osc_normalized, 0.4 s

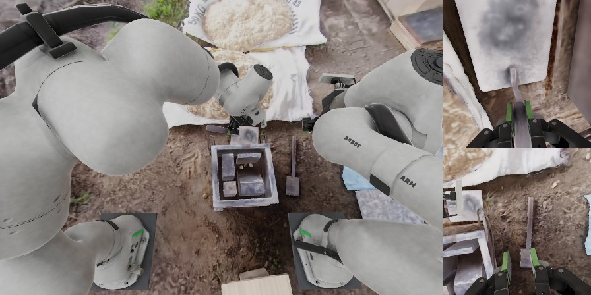R 331 -301 283, 20 0 -98, 0 -100 0, 31. L 437 -41 66, -10 25 -96, -99 1 10, 20. Camera 70 3 806, 36 -1 -93, -1 -100 0

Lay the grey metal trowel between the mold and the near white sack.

[0.000, 0.000, 0.000, 0.000, 0.000, 0.000, 0.27, 0.007, -0.004, 0.035, 0.000, -0.008, 0.000, 0.04]
